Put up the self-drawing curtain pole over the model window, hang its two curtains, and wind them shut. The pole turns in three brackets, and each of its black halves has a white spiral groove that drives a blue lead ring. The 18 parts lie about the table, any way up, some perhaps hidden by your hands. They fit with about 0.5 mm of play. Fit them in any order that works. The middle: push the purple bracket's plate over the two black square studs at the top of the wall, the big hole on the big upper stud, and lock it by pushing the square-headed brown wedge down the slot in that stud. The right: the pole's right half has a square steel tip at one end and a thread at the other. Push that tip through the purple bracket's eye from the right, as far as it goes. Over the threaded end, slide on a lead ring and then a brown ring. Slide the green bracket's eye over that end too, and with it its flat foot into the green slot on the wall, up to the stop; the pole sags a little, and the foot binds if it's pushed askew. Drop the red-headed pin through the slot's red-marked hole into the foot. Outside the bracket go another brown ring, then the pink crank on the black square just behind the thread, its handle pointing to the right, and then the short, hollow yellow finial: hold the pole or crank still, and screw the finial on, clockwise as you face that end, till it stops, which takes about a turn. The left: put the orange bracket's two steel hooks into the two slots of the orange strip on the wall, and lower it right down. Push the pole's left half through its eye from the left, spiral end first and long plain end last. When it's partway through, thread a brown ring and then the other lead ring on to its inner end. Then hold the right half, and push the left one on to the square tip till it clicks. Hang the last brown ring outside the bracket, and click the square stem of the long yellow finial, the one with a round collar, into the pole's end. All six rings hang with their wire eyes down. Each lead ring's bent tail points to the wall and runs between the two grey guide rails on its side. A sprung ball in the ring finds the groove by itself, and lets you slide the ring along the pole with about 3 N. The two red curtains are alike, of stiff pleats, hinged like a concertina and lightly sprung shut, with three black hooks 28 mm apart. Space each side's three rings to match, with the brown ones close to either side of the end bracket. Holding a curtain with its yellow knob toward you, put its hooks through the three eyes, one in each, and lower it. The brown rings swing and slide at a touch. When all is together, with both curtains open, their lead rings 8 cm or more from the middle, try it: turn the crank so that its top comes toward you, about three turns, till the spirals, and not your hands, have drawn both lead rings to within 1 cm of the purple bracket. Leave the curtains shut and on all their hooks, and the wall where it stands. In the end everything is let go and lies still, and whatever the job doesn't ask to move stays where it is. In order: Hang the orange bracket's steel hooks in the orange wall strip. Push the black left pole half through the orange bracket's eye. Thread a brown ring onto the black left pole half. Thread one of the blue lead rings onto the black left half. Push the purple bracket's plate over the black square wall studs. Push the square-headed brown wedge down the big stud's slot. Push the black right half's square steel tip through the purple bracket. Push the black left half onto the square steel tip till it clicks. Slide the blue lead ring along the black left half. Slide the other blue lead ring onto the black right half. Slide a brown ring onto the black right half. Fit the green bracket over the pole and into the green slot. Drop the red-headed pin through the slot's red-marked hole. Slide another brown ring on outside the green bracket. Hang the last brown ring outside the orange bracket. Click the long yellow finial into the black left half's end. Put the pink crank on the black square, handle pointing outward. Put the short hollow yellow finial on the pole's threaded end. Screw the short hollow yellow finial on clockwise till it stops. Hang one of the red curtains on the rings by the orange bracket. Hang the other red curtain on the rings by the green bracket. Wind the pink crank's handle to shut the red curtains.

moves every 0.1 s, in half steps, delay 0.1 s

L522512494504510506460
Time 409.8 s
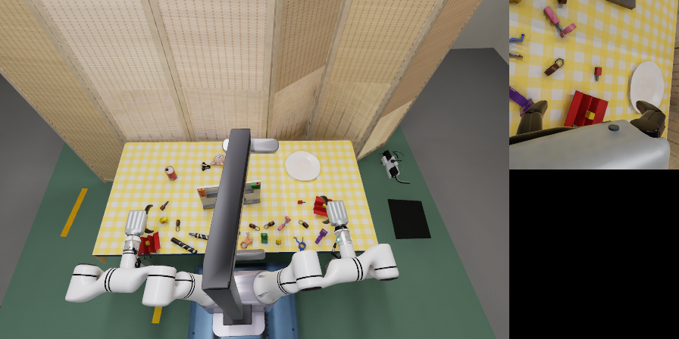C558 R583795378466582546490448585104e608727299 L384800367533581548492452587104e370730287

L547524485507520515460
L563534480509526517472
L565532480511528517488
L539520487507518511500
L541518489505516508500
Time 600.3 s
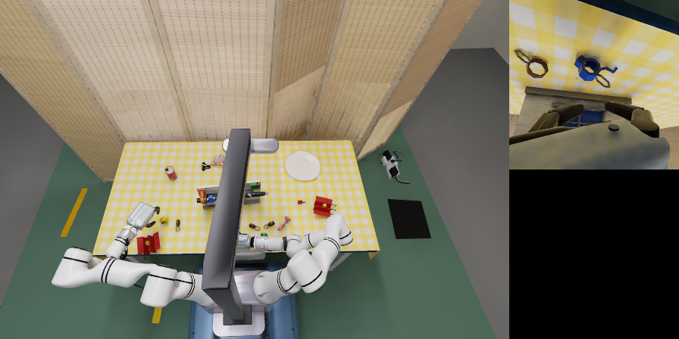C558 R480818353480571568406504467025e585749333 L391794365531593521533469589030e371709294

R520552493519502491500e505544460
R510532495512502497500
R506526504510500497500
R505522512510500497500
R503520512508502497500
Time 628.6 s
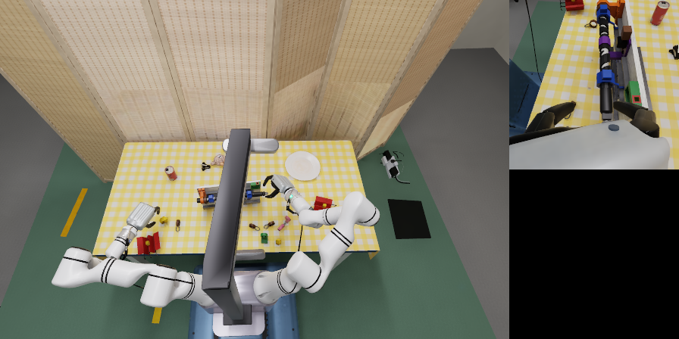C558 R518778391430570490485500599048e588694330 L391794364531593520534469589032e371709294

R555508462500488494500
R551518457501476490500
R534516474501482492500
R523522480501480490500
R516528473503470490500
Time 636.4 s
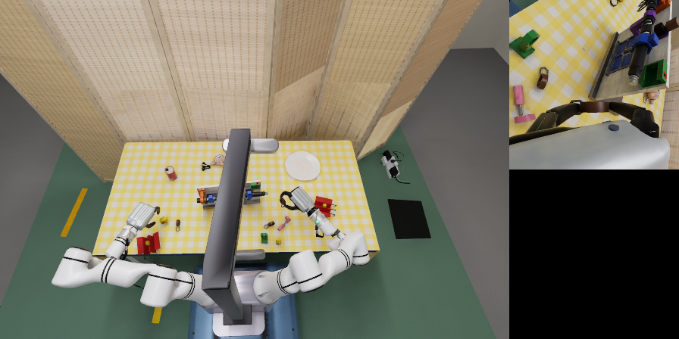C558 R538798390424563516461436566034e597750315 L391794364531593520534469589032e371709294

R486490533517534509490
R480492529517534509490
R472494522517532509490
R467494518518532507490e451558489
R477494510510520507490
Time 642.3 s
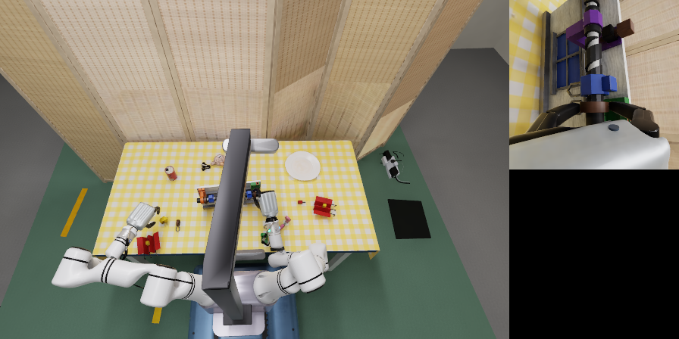C558 R504795395438547562498419559034e568776315 L391794364531593520534469589033e371709294

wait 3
R500498500502500500520
R500500500500500500520
R498500500500498500516
R498500500500498500506
hold
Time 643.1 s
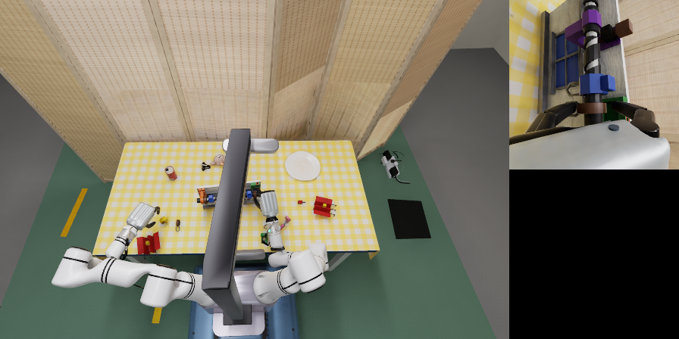C558 R504795396438547563498419558043e568776315 L391794364531593520534469589033e371709294

hold
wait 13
R519486481498500500500
R537472460496498500500
R543468457
R532480468486488503506
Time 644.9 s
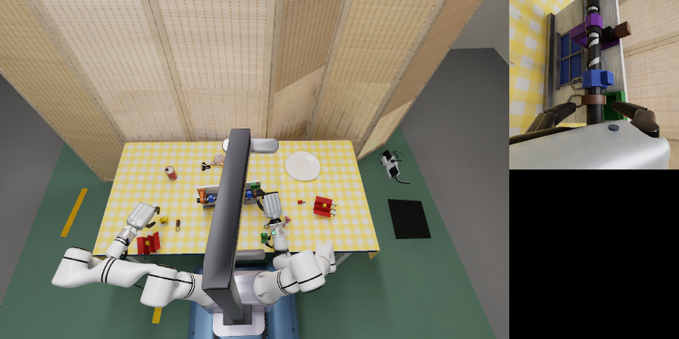C558 R508791391438548561496420559044e576772313 L391794364531593520534469589033e371709294

R526488476474480502506
R527498480468478500505
R524502478466478500500
R524506478468478496500
R522508475468478496500
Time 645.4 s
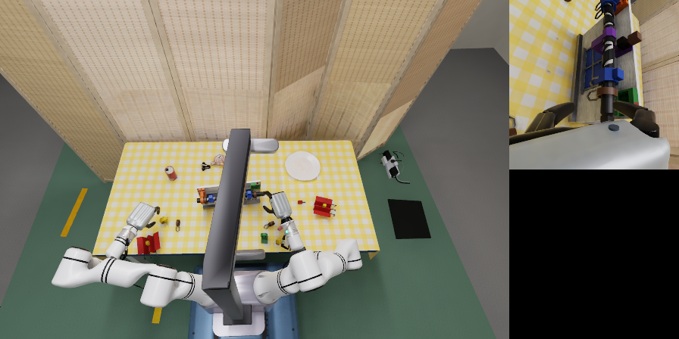C558 R515789384428559536485436575047e594755314 L391794364531593520534469589033e371709294

R520512477468478494500
R520514477468478494500
R520516477470478492500
R520520477471478490500
R515522479471476488500
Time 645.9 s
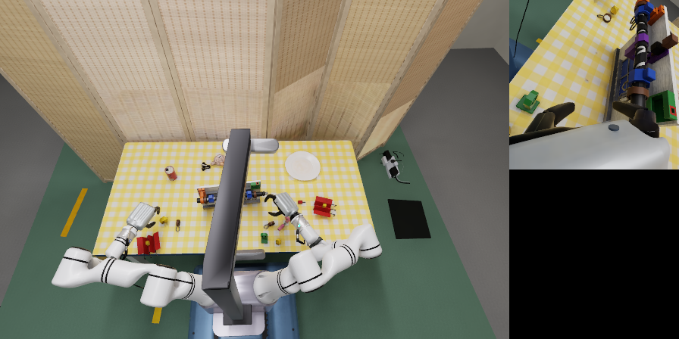C558 R520793378426567502467461586047e601732319 L391794364531593520534469589033e371709294

R515524479473476486500
R515526481475476484500
R513528481475476482500
R509530483477474480500
R507530482477474480500
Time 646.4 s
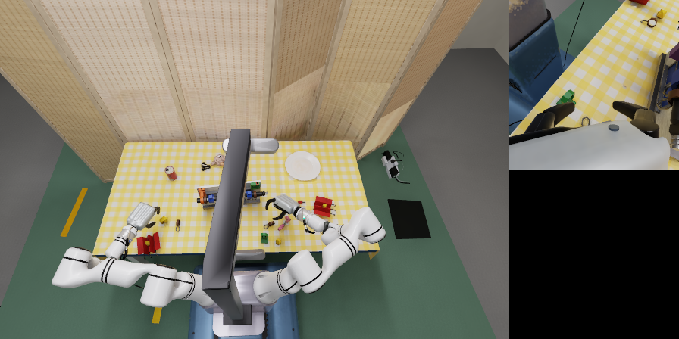C558 R522799373437571468446488583047e597714327 L391794364531593520534469589033e371709294

R505532484479472481500
R503532486481472479500
R499532486483472479500
R495532484483470479500
R495532486484470477500
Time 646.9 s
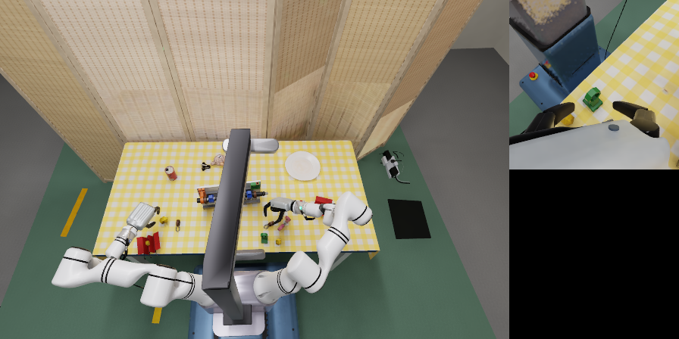C558 R522806369459570442428514568047e585707339 L391794364531593520534469589033e371709294

R491530485486470477500
R487528485490468477500
R487528487490468477500
R485528489492468477500
R485528487494466476500
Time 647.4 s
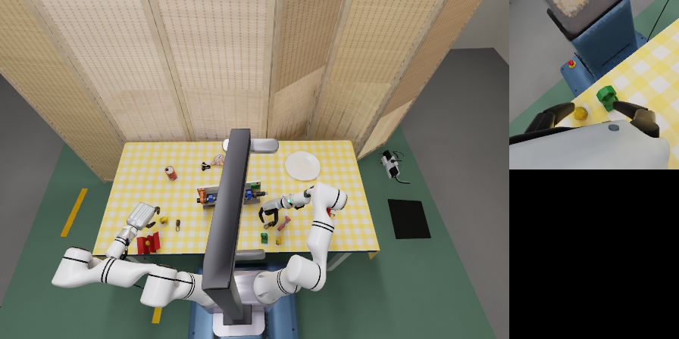C558 R520813366491567427419538545047e566706349 L391794364531593520534469589033e371709294

R483524487494466476500
R483524489495466478500
R483524491497466478500
R483522489500466476500
R483518491502466476500
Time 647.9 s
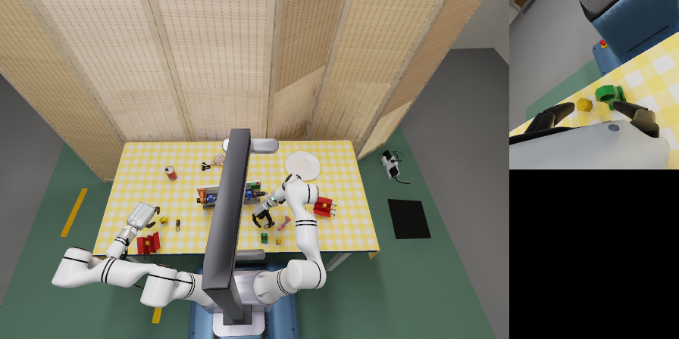C558 R516819365527563427420557520047e545709354 L391794364531593520534469589033e371709294

R485518489503468478500
R493512491501480488500
R495512492501490492500
R496512494503492492500
R491514489500490494500
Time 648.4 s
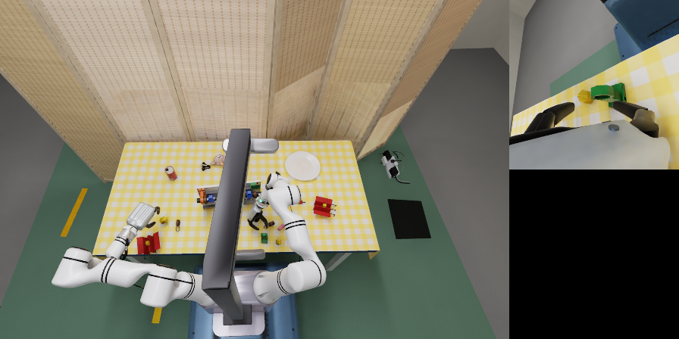C558 R513822364548560436426567507047e531711352 L391794364531593520534469589033e371709294

R495514490500490494500
R495514490500490494500
R495512492500492494500
R498508494
hold
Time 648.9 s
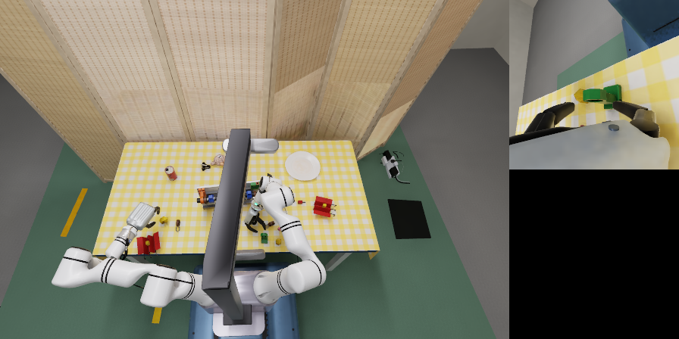C558 R511825362555558440429571503047e526713351 L391794364531593520534469589033e371709294

hold
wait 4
R506506494
R513512489
R513512485
R505504492
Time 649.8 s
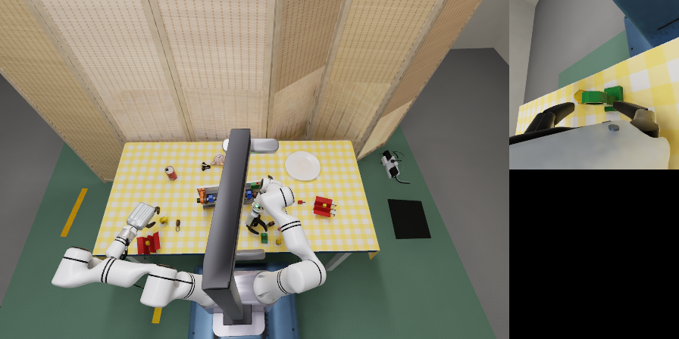C558 R513827361557557441430571502047e526714351 L391794364531593520534469589033e371709294

R502504494
R504506494
R507506490
R505504492
R504504494
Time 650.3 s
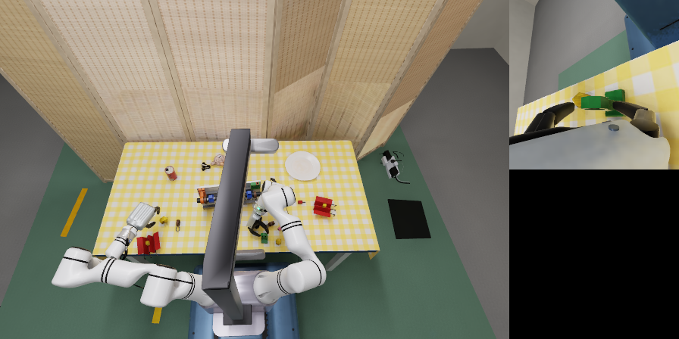C558 R515828359557557441430571502047e527713352 L391794364531593520534469589033e371709294

R502504496
hold
R498500498500502502460
R498500498500502502460
R498498500500502502473
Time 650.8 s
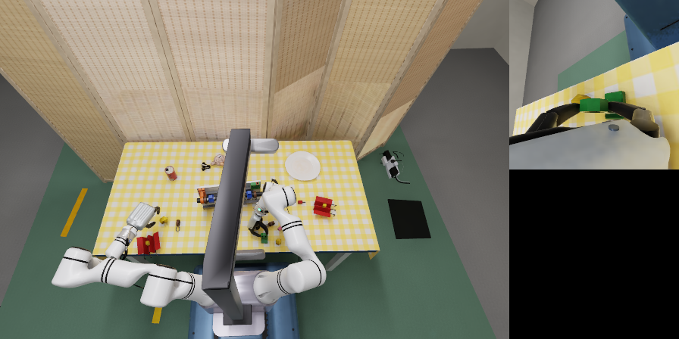C558 R515829358556557440430571502032e527713352 L391794364531593520534469589033e371709294

R498498500500500500473
R498498500500500500473
hold
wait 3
R500456502
R500412506
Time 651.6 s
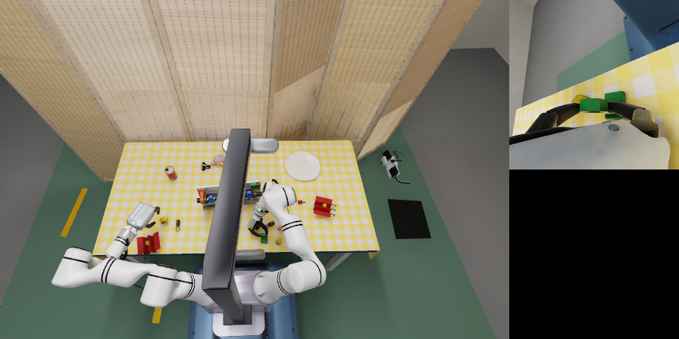C558 R515828358556557440430571502032e528711351 L391794364531593520534469589033e371709294

R497394520
R498396524
R498404526506506506490
R496412530513512513490
R498420528519516519490
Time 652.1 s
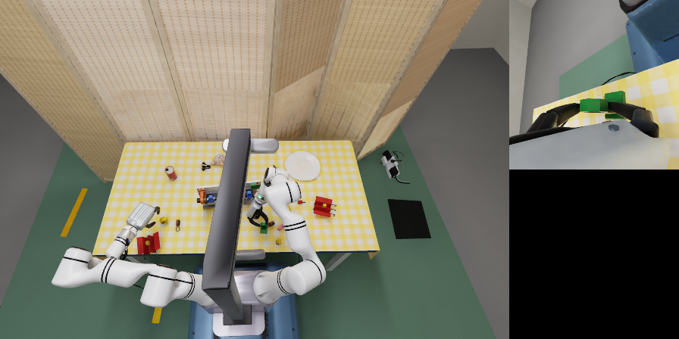C558 R514803363552561440427568506032e530694346 L391794364531593520534469589033e371709294

R498426532520520523490
R498430532520522523490
R500432534522522524490
R500436534520522523490
R502442536520522523490
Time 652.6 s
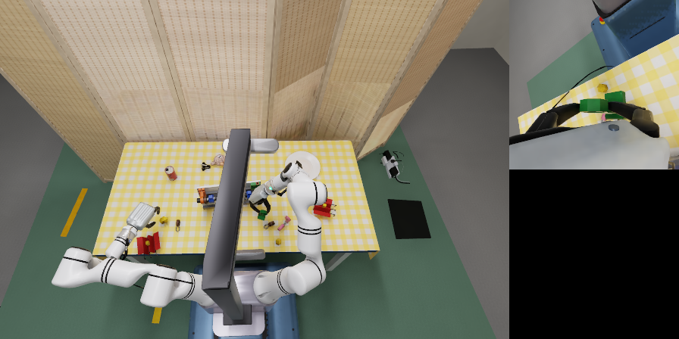C558 R514784371528580447418549530032e545677337 L391794364531593520534469589033e371709294

R502448534520522523490
R504454534520522523490
R506462534520522523490
R506468534520524523490
R506476532518524523490
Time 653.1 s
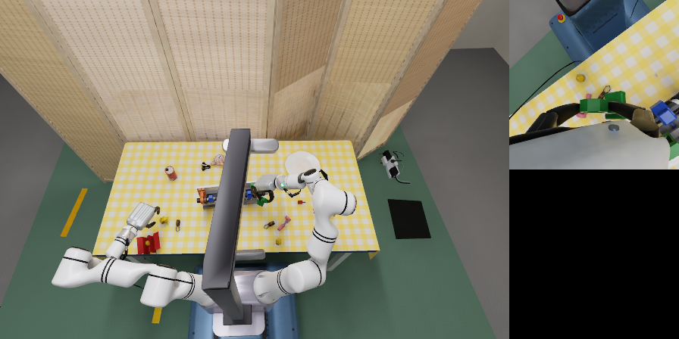C558 R515773380501592461418523552032e562672328 L391794364531593520534469589033e371709294

R508482531518522525490
R510492529518522525490
R508498529516524527490
R506506524516524527490
R506514522516524529490
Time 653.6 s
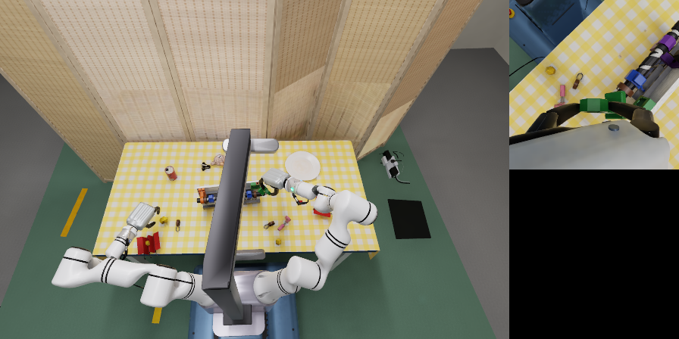C558 R518770388477596483427495568032e577678326 L391794364531593520534469589033e371709294

R507522520514524529490
R508526523516522529490
R509532519518520529490
R511536517518520527490
R511540517518522525490
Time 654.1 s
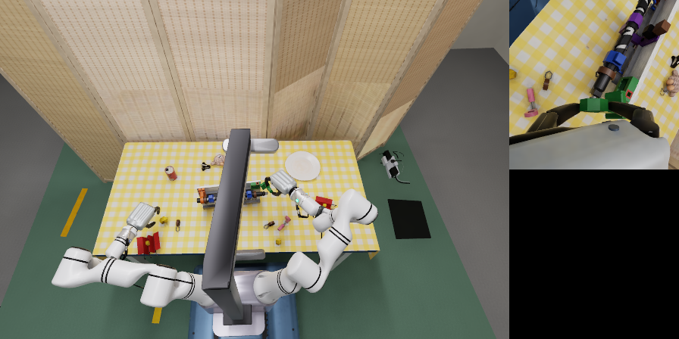C558 R521777394455589505445467577032e585697333 L391794364531593520534469589033e371709294

R509542517520522525490
R507544513520520527490
R507538511520518525490
R504524506513512515490
R502518504511510513490
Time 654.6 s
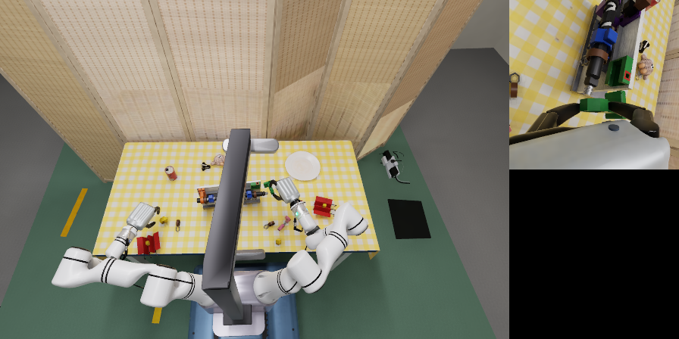C558 R524788397441575529468445577032e590728336 L391794364531593520534469589033e371709294

R502518506513510515490
R502522502511510515490
R500514502509508511490
R498510502509508509490
R498512502509508509490
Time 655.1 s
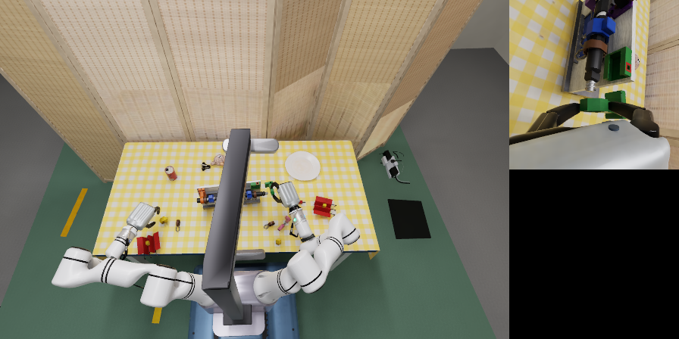C558 R525792399437566541480436574032e587744333 L391794364531593520534469589033e371709294

R498514500509508511490
R498512500509508511490
R496508500507506509490
R498504500504502504490
hold
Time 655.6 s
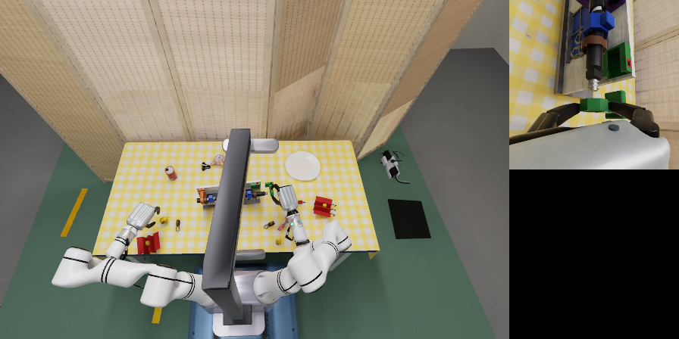C558 R525795399435558549490430570032e584755330 L391794364531593520534469589033e371709294

hold
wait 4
R492500499498500500490
R486500499496500500490
R484500499
R486498499
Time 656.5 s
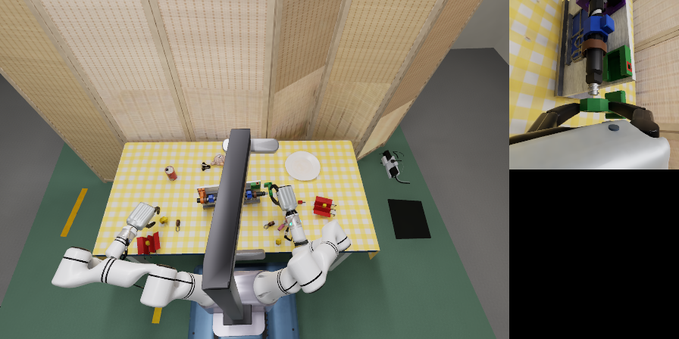C558 R523795399435558548490430571032e583755330 L391794364531593520534469589033e371709294

R486498499
R484496497
R490498499
R496500500
hold
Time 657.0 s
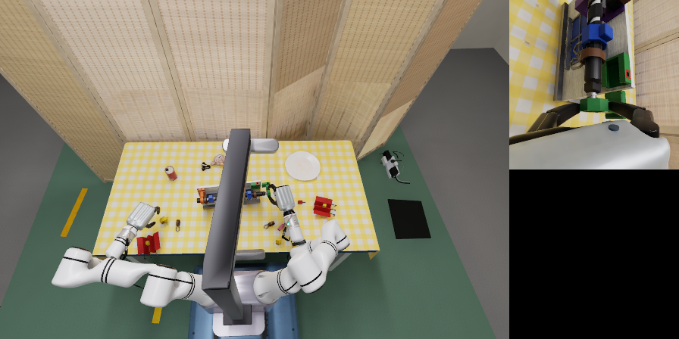C558 R521795398435559548490430571032e582755331 L391794364531593520534469589033e371709294

hold
R494498500
R488494499
R490494499
R496496500
hold
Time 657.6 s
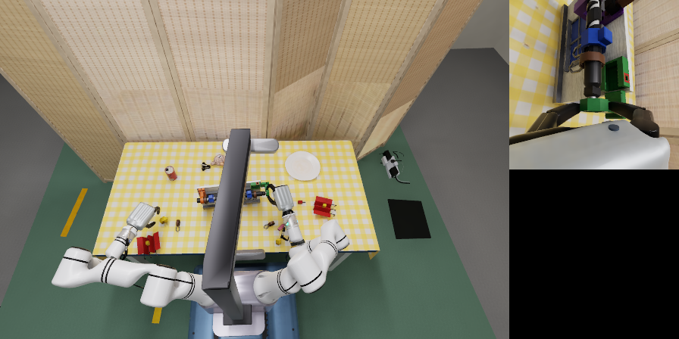C558 R519794398435559548490431571032e582755331 L391794364531593520534469589033e371709294

hold
hold
R496500500
R490500499
R488500497
R486498497
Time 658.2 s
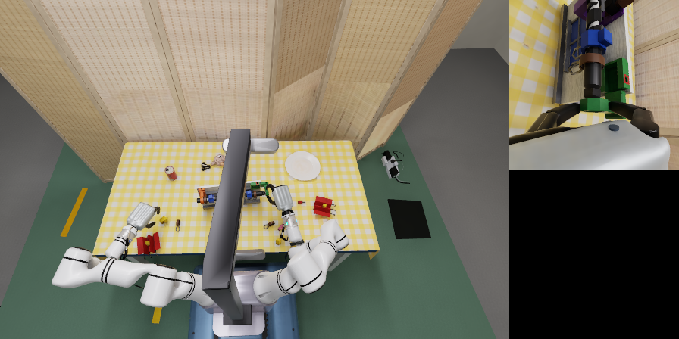C558 R519794398435559548490430571032e582755331 L391794364531593520534469589033e371709294

R492500499
R494500500
R496500498
R496500498
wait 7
R490500497
R484500497
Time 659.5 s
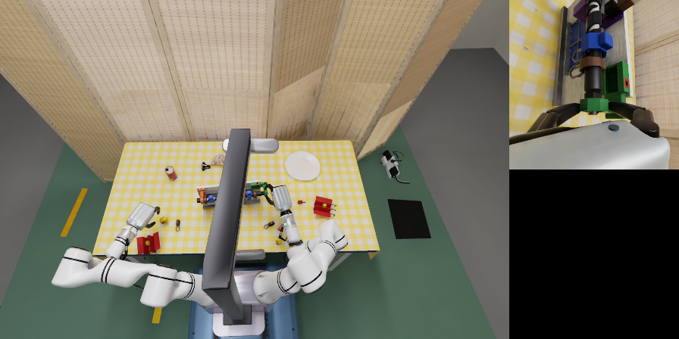C558 R517794398435559548490430571032e581756331 L391794364531593520534469589033e371709294

R478498497
R480500497
R480500497
R480500497
R488500497
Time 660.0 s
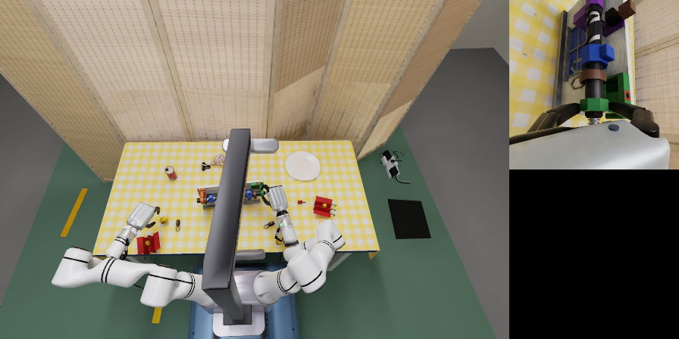C558 R513794397435559548490430571032e579757332 L391794364531593520534469589033e371709294

R488500497
R486500497
R486500497
R486500497
R484500497502500500490
